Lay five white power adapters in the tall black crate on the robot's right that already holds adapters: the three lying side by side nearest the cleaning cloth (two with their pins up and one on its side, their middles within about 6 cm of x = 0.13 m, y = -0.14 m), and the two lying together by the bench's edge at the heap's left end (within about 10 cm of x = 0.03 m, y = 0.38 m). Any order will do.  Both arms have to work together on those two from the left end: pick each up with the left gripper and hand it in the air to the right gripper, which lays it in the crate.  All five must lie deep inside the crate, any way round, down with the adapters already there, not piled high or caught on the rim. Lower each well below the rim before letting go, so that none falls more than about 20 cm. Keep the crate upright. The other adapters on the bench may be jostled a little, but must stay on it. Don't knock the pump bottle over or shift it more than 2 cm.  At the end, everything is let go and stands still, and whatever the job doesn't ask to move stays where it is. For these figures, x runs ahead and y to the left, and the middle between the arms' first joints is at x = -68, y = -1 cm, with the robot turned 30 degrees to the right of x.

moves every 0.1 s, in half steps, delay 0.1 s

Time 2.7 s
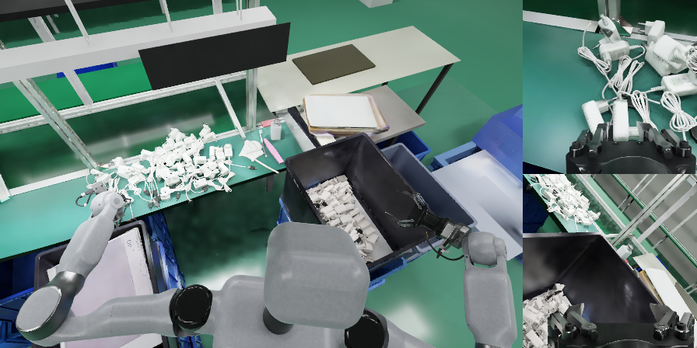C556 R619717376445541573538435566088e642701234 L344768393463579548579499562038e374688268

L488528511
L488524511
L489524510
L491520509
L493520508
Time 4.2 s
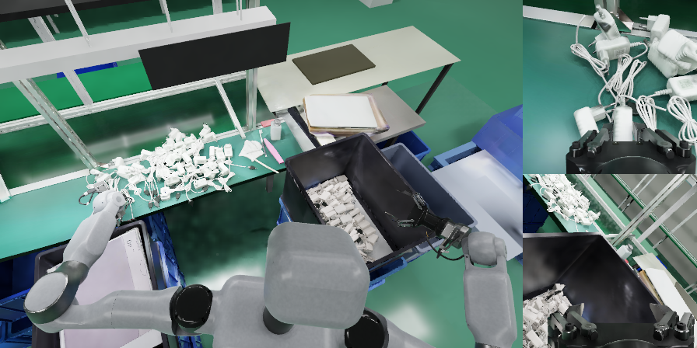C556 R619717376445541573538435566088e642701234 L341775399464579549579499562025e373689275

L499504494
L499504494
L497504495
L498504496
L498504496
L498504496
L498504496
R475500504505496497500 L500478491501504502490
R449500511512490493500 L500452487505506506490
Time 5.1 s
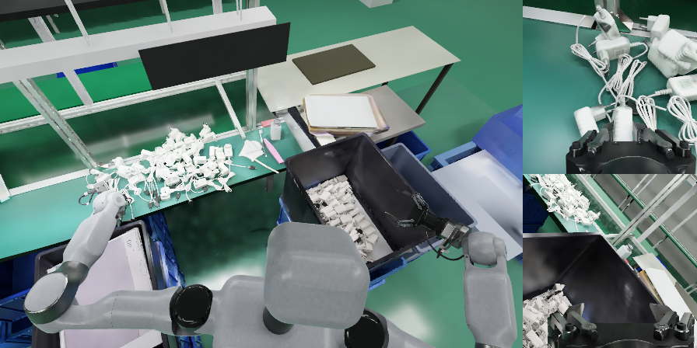C556 R618717377445540573538434565088e642701234 L341775398463579548579499561025e374688274

R406502515521480489500 L504400491515512508490
R380502520526476484500 L515364499522518511490
R364502520527474483494 L534350500525522509490
R364500520527472483494 L557360501524526508490e516512419
R365502519527472483493 L592386508521532505490
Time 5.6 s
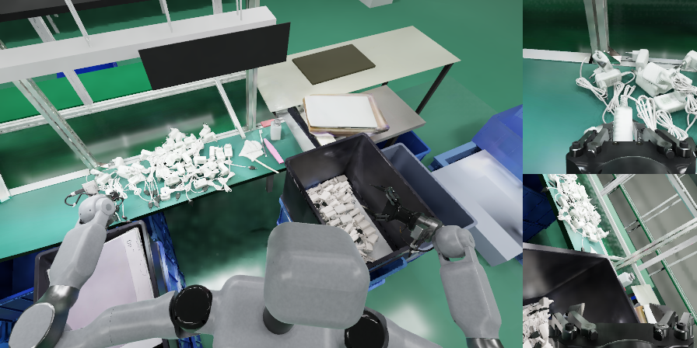C556 R594717382437533571518418554085e644699239 L344751394465570562587500549024e376688258

R368502520527474483500 L617410513519536501490
R367504518527474483495 L637442516515538499490
R367502518527472483500 L639460515512536498490
R369502517527472483495 L643472515510536497490e505484488
R372504518527474483500 L642472516510536497490e502482495
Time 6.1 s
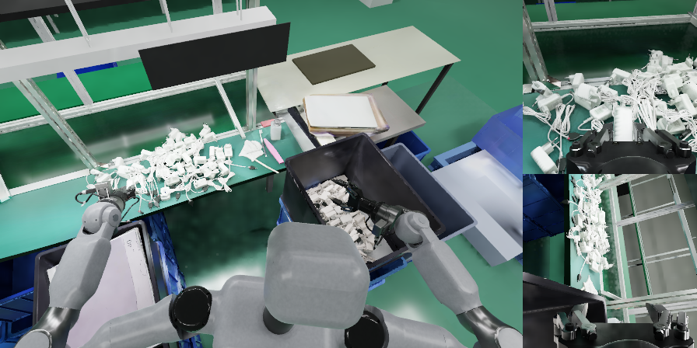C556 R561716389426526562493405531077e649692258 L374736396487562578598495520024e378690247

R372506520527474483495 L640478512508536498490
R372506520526474484500 L643478513507536496490
R376506522526476484495 L645476514509536495490
R376506522527476483500 L645474514510538497490
R377502524529474482495 L643474515510538497490
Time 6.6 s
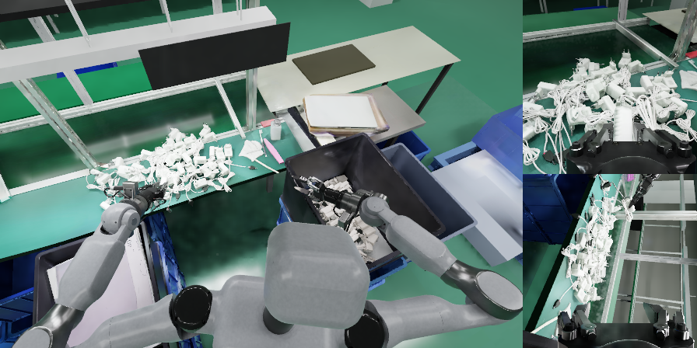C556 R528717395417524550474403503070e647682287 L409733398514557581599491489024e378688250

R378500526529474482500 L643474515509536495490
R399500524523480488500 L644474512509536495490
R419500518518486491500 L644476512510536497490
R448500516512492493500 L644476512510536497490
R463496511509492495500 L645476509509538495490
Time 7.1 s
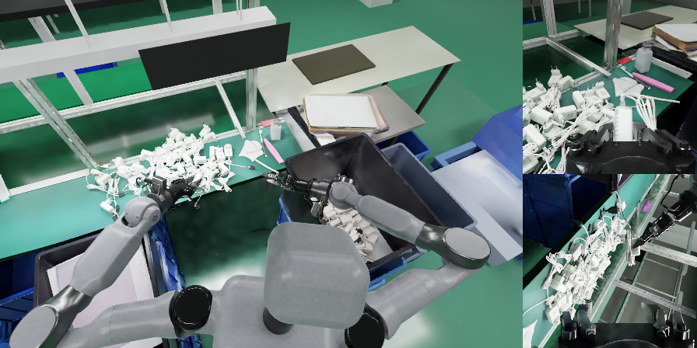C556 R502718399412525539464410477067e637676313 L443729401540551576590490458024e375689262

R486498507505496497500 L645474509509538495490
R495498503 L640476512509536495490
L617478511507530496490
L593480510507524496490
L564482509506516499490
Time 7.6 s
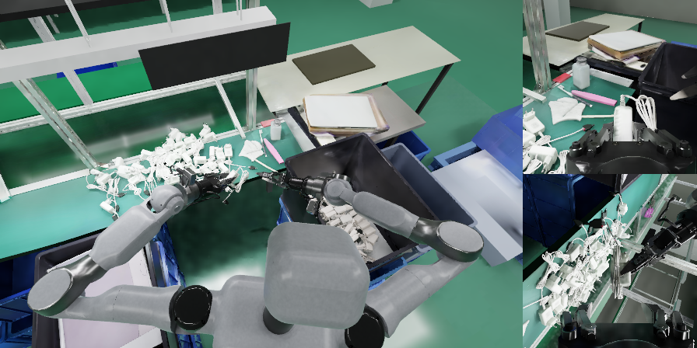C556 R499717400411526538463411473067e635676317 L476725403563546563574490433024e374689283

L546486505504512498490
L524488503504506498490
L508488503
L503490501
L504490500
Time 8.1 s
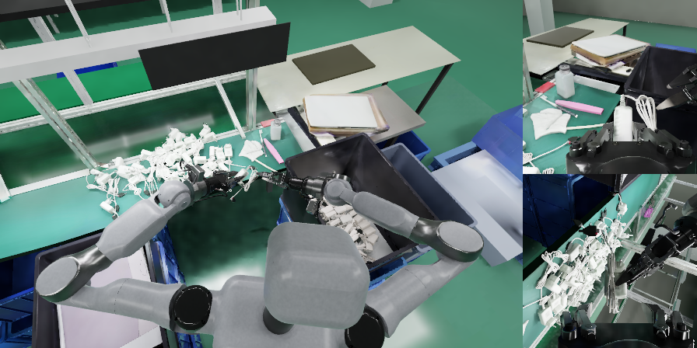C556 R498717400411526538463411473067e635676317 L483724404567544559569491428024e374690289

L504490500
L504490500
L504490500
L504490500
L503492501
L503494501
L502496499
L502496499
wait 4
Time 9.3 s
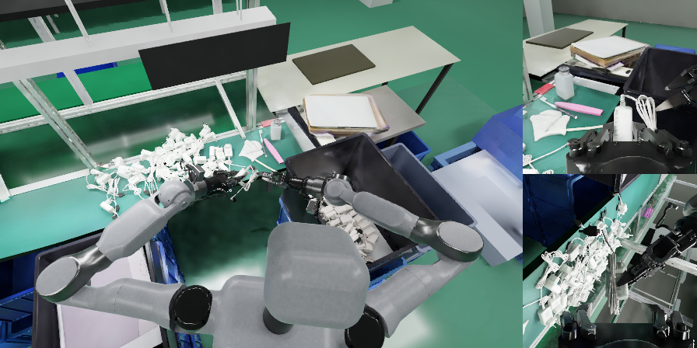C556 R498717400411526538463411473067e634676317 L484723404567544559569491428024e374690290

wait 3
R481504508
R462508513
R442514519
R437518526
R447516523
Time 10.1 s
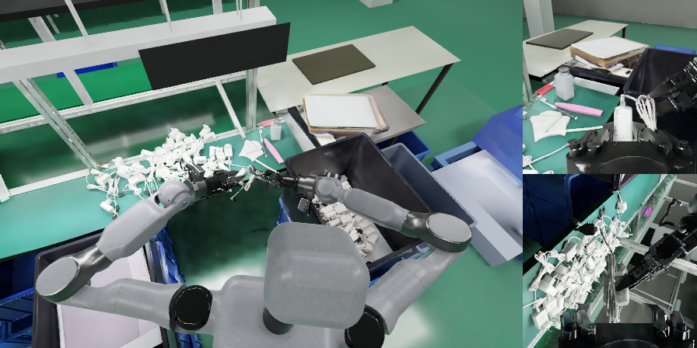C556 R488719404411525538463411473067e629676324 L484723404568544559569491428024e374690290

R463514520
R478510514
R484508508
R494502505498502501460
R498500501498502501460
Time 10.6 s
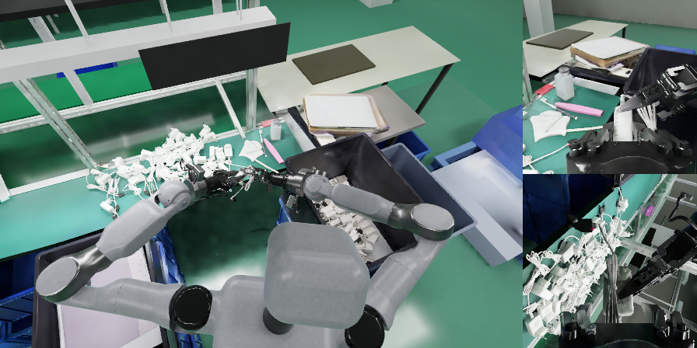C556 R482721407411525538463411473061e623677331 L484723404568544559569491428024e374690289

R502502499499500498460
R501502497499500498461
R501502497499500498461
R501502497500500500461
hold
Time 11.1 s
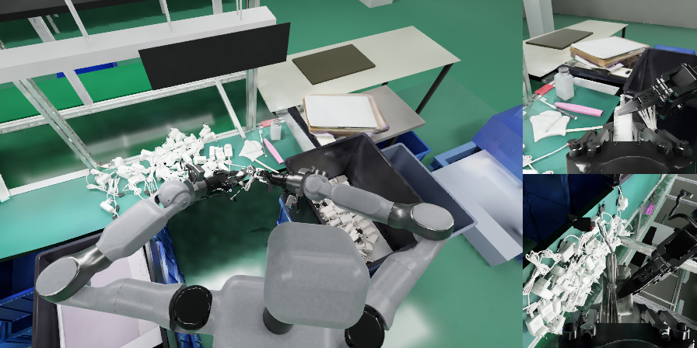C556 R482721407411525539463411474040e623677331 L484723404568544559569491428024e374690289

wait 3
R502504499 L498500501500500500518
R502506499 L497500499500500500518
R523512510497500499490 L478488484500500500516
R546514523496502502490 L464478469498500501505
R590506529493514504490 L424484463496486502500
R618498519488520507490 L398496461491474500500
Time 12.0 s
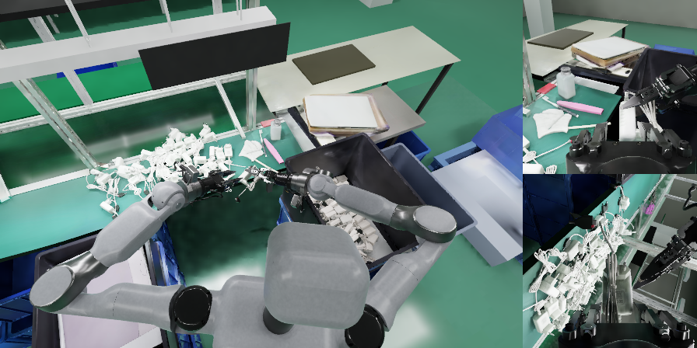C556 R489723409412526539463410476040e626678327 L478720400567544560570491429041e374690282

R629488509484520508490 L380520470487462500500
R625488506484520508490 L380532482485456501500
R626488508484520508490 L381544484482454500500
R625490506484520508490 L382546483482454500500
R626490508484522508490 L382550483480454501505
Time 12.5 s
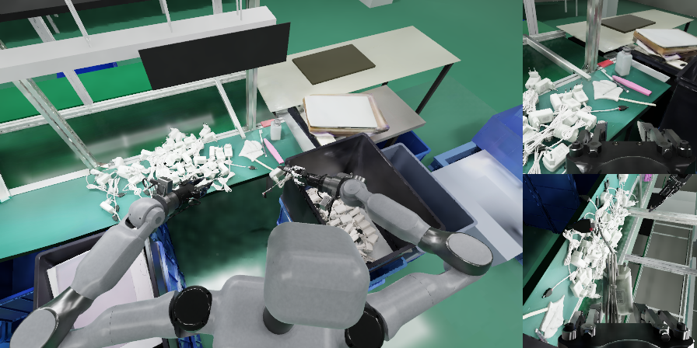C556 R522722412418526551467406496040e641680307 L447725395542552575591484461041e375689259

R626492508483524507490 L382548483480454501505
R627506505479526507490 L381546484482454500506
R626516504474530507490 L379546485482454500500
R618536501469534505490 L377546486481454499500
R606544500466534504490 L377544486481454499500
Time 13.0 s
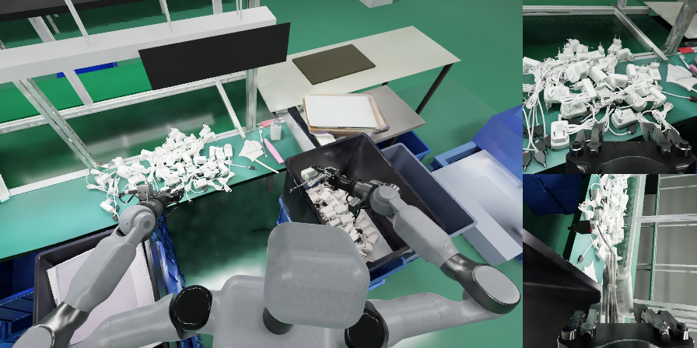C556 R555726414431534564475406523040e648683287 L416736392509564576598481504048e377688250

R587558493464534501490 L374544485482454500500
R578564493464534501490 L378544487482454500500
R560570489462532502490 L378544487480454501500
R556576491462532500490 L378544487480454501500
R544580488462532497490 L376544488482454500506
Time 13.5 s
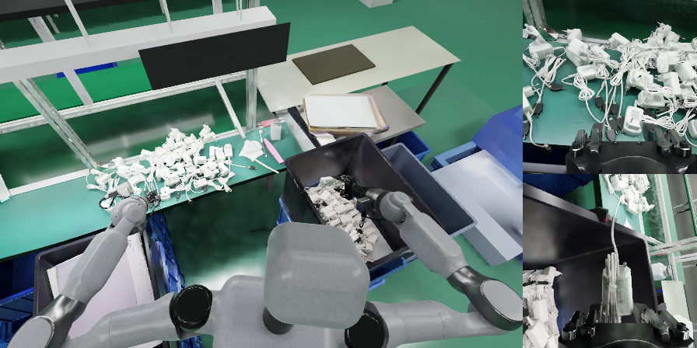C556 R577743412452556567490420559040e649685280 L384746389479575562587485547048e376687255

R539584488461532495490 L376544488482454500506e489514551
R531588486460530496490 L375546487482452500506e490516557
R529590487461530498490 L379544489484452499500
R524576490468524499490 L397538489486462499500
R520564492472520499490 L413532489487468500500
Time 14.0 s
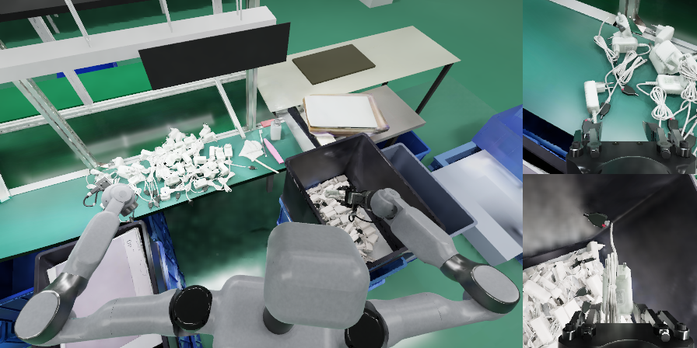C556 R586765408471579554508446584040e648683288 L354756386458583538560494580055e374689268

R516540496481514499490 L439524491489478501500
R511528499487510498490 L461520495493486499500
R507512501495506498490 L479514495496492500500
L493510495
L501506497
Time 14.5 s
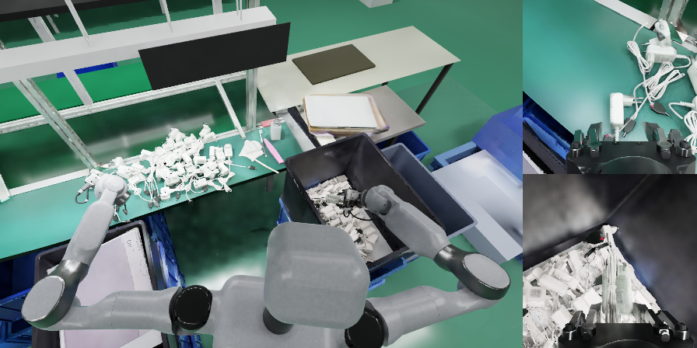C556 R589774406477586546516456589040e646683294 L342760385453584526547499588055e373689275

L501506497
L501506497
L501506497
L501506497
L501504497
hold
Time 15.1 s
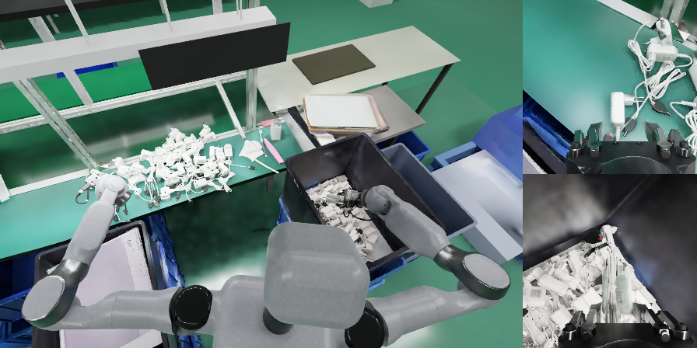C556 R589774406477586546516456589040e646683294 L342760385453585526547499588055e373689275

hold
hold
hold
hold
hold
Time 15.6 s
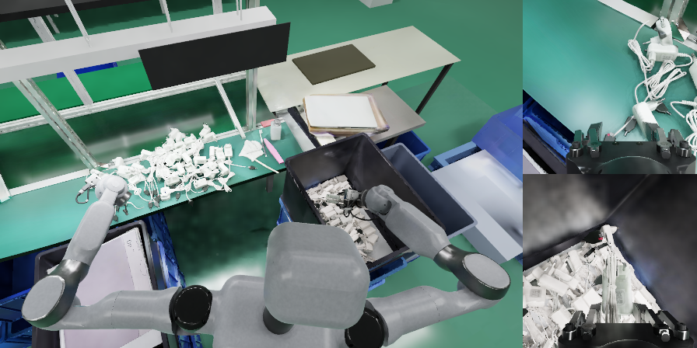C556 R589774406477586546516456589040e646683294 L342760384453585525547500588055e373689275

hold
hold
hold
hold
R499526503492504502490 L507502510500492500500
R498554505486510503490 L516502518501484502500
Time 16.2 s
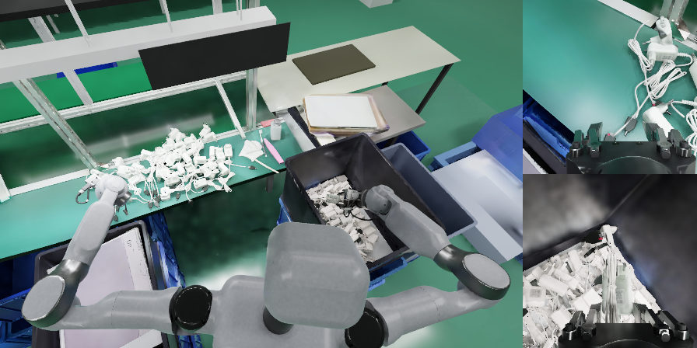C556 R589774407477586546517457589040e646683296 L342760384453584525546500589055e373689277

R497580506480514504490 L534504534501474502500
R497592508478516505490 L539504540502466504500
R498596510477516503490 L546504548502464504500
R501596511477518503490 L541504544500464504500
R501576511481514503490 L537510544500464504500
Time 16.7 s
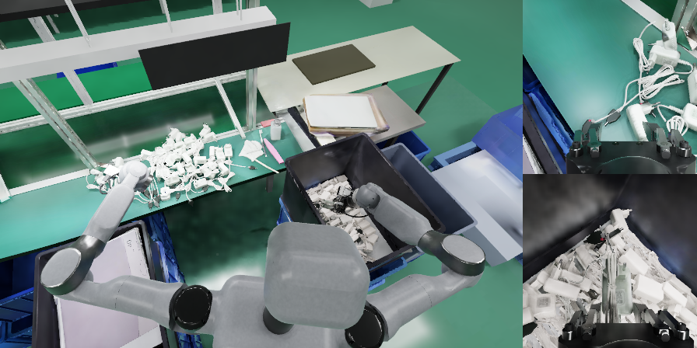C556 R587795408478592532530475592040e640686309 L351761393445583511520500598055e376689295

R502556508486510503490 L530506545501464506500
R501530506492506502529 L502512533501472506500
R500518504496504500529e486494521 L482526521502484504500
R499508503498502501526e491486514 L470536500501492502500
R498504501499498498509 L474536493
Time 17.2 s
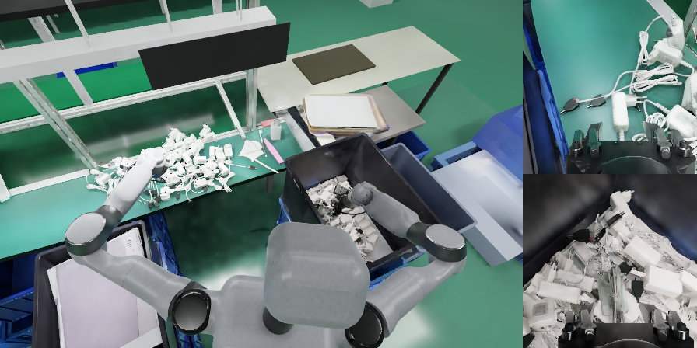C556 R587805409478594525538485591063e635690318 L354767401441581499498499600055e382683315

R500500500 L477532494
L475530495
L478526496
L478524498
L484518499
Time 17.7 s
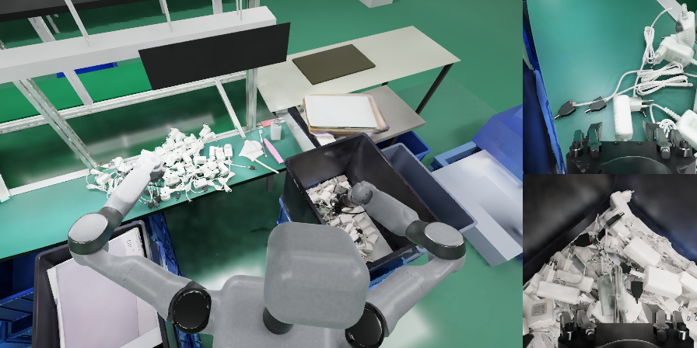C556 R587805409478595524537485592067e635688319 L349774400441581499498500600055e382685315

L487514500
L493510504
Re496488505 L495508503
Re496486505 L498502501500498500460
L498500501500498500460
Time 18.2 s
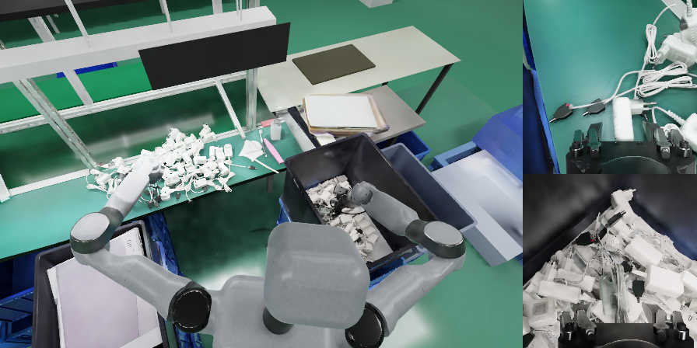C556 R587805409479595524537485592067e634688319 L347777400441581499498500600050e383686316

L501500502500500500460e498512496
L500500500500500500474e498512496
L500500500502498499476
L500500500502498499476
L500500500502500499476
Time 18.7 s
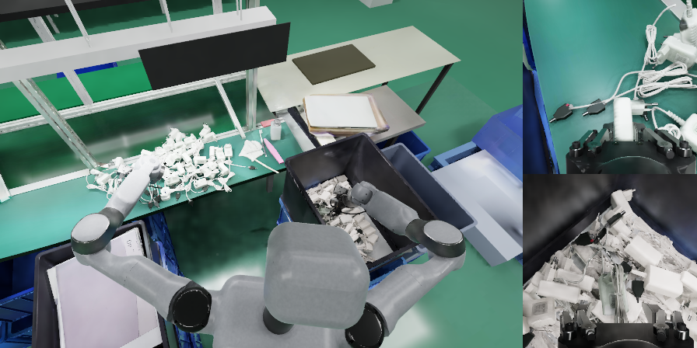C556 R587805409479595524537485592067e635687319 L347777400441581498497500600024e383687316

R496476502512494501500 L501472497502504504490
R492452502521488500500 L502444495502506508490
R484416499530478502500 L507410496503510514490
R475392500539468502500 L509396495502514517490
R474380498542466503500 L519398497506518515490
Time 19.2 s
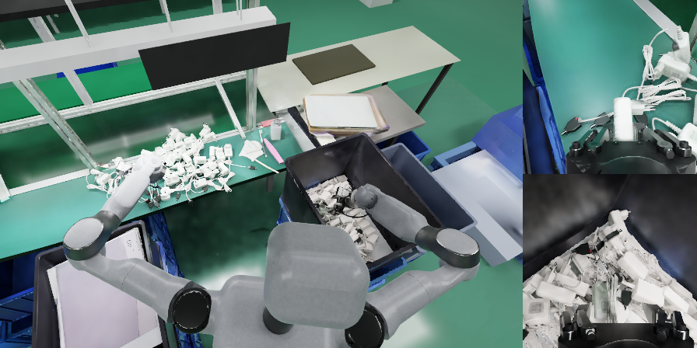C556 R586793411475589538526469591067e639684310 L347765398434575501503500600024e381684311

R472382494541468501500 L522404495507522514490
R474380498541468501500 L531412495505524513490
R474380498542468503500 L541422496504524512490e497448461
R475378500544468502500 L557434501507530510490
R474382498543468500500 L571444506508538507490
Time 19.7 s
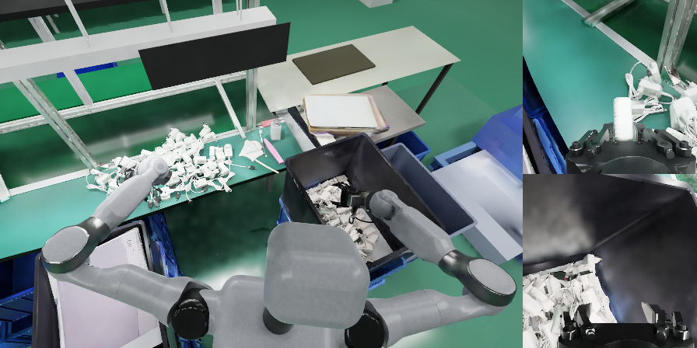C556 R579762411459570559500436577067e647682289 L354743397428567518522498597024e378675300

R463386499541468501500 L591464506508544503490
R459390499541468501500 L604472509510548502490
R444400496542466498500 L616480509511552499490
R435408493541466496500 L620482509510554497490
R413420489538464496500 L624480512510554497490
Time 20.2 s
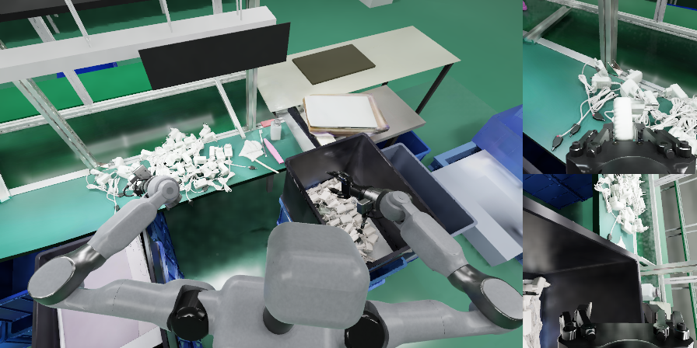C556 R567734410440546565481412544067e649683280 L378736399440562550560494580024e374686286

R401426489538464496500 L624478512511554499490
R383444485536464495500 L621478511511554499490
R378462483532466492500 L619478507510552497490
R367478480527468490500 L617476508512552496490
R367484480525472491500 L617476508512554498490
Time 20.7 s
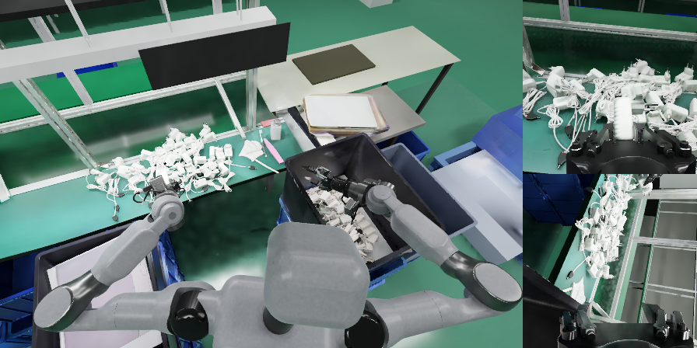C556 R539719407422530555468406505067e647680291 L409733401472558576591490541024e374702274

R367490480525472491500 L614478506511552499490
R367492480524472490500 L614482506508552498490
R389492486520478492500 L612482507508552498490e500490491
R412492492515482494500e466500561 L609482506509550500490e496474500
R444496498512488496500e478506541 L607484507507550501490
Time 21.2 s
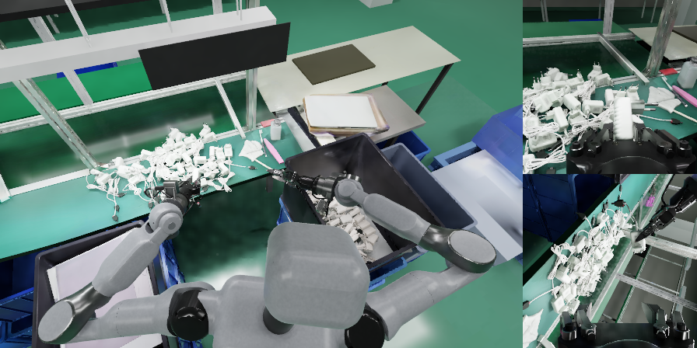C556 R507716402413526541462410478067e638675310 L440728403514551585599487492024e375707270

R463496499508492498500 L608486508507552501490
R486498503 L602486509507550501490
R496498505 L599486509507546501490
R503500505 L587486511507540501490
R502500504 L575488510506536499490
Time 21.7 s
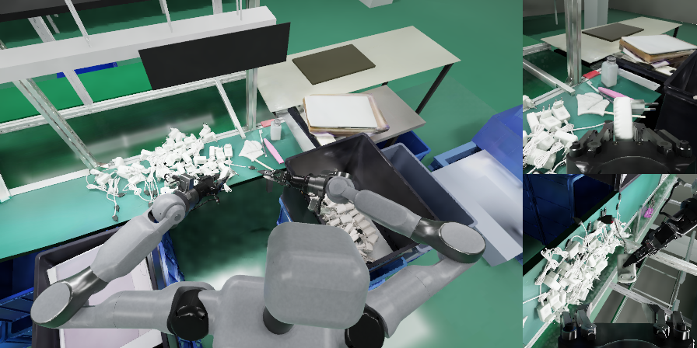C556 R500715401411526538462412472067e635675316 L469724403550546573585489448024e374696278

R502498504 L557492509504530500490
R502498504 L542496507503524501490
R502498504 L531496508503518501490
R502498504 L526496507503514501490
R502498504 L514498504500506500490
